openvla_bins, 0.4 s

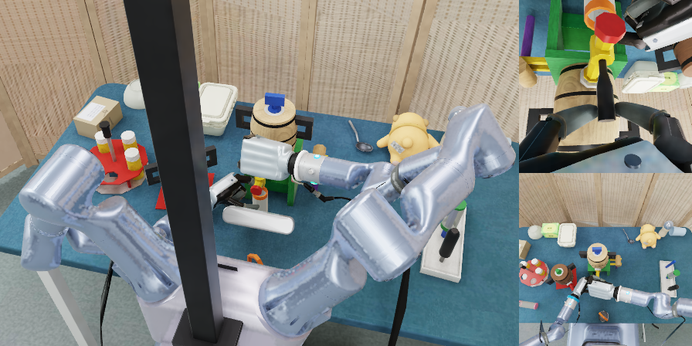R 0 -27 1162, -1 -10 99, -100 -5 -2, 14, tips 3 79 129, 5 119 136, -7 87 84, -25 86 81, -44 91 80. L -4 66 1261, 95 30 9, 17 -71 68, 37, tips 0 65 136, 1 125 145, 11 83 87, 29 84 82, 48 90 80. Camera 1050, 0 -69 -72

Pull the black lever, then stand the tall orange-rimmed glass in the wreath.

128 127 128 128 128 128 92 128 127 128 128 129 128 128 128 128 128 128 128 128 128 128 119 129 126 127 128 128 54 128 128 128 128 128 128 128 128 128 128 128 128 128 128 128
